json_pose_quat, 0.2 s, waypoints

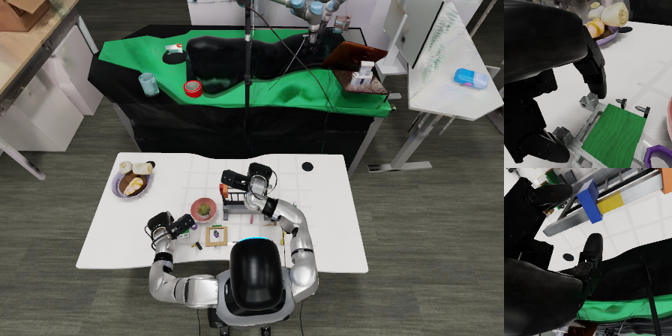R 394 -13 249, 2 26 -97, 100 -8 0, 51, tips -10 56 129, -3 118 127, -44 50 62. L 311 313 67, 3 -25 -97, -98 -17 1, 67, tips -18 -46 127, -20 -126 126, -52 -47 58. Camera -146 11 1138, 57 -3 -82, -7 -100 -1
{"right": {"position": [0.394, -0.013, 0.249], "rotation": [0.088, -0.728, -0.673, -0.097], "gripper": 0.051, "thumb": [-0.010, 0.056, 0.129], "index": [-0.003, 0.118, 0.127], "middle": [-0.044, 0.050, 0.062]}, "left": {"position": [0.311, 0.313, 0.067], "rotation": [0.086, 0.760, -0.637, 0.094], "gripper": 0.067, "thumb": [-0.018, -0.046, 0.127], "index": [-0.020, -0.126, 0.126], "middle": [-0.052, -0.047, 0.058]}}

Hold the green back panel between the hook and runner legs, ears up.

{"right": {"position": [0.393, -0.012, 0.249], "rotation": [0.088, -0.729, -0.672, -0.096], "gripper": 0.058, "thumb": [-0.009, 0.057, 0.129], "index": [-0.002, 0.117, 0.127]}, "left": {"position": [0.311, 0.316, 0.070], "rotation": [0.081, 0.762, -0.635, 0.096], "gripper": 0.023}}
